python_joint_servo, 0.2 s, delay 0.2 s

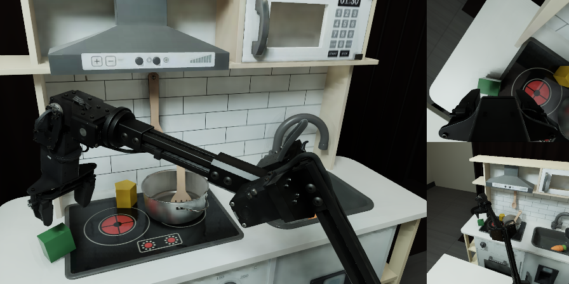R joints 41 35 -44 -2 86 10, 353 303 75, 21 13 -97, 52 -86 0, 49. Camera -104 294 353, 83 -41 -38, -42 -90 4
arm.servo_j([0.720, 0.603, -0.774, -0.037, 1.506, 0.175])
arm.gripper.move(0.049)

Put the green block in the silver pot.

arm.servo_j([0.738, 0.624, -0.804, -0.034, 1.529, 0.168])
arm.gripper.move(0.050)
